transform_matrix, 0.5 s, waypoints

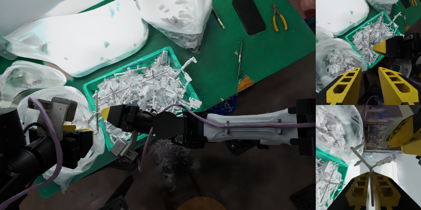R 274 88 224, 66 74 -9, 4 8 100, 4. L 254 151 277, 24 -44 -87, -64 -74 19, 36. Camera 152 0 749, 15 -8 -99, -48 -88 0
right matrix: -0.749 0.041 0.662 0.274 0.663 0.080 0.745 0.088 -0.023 0.996 -0.087 0.224; gripper: 0.004
left matrix: 0.726 -0.643 0.243 0.254 -0.510 -0.741 -0.437 0.151 0.461 0.193 -0.866 0.277; gripper: 0.036

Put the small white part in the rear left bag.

right gripper: 0.000
left matrix: 0.682 -0.668 0.297 0.266 -0.493 -0.721 -0.488 0.132 0.540 0.186 -0.821 0.270
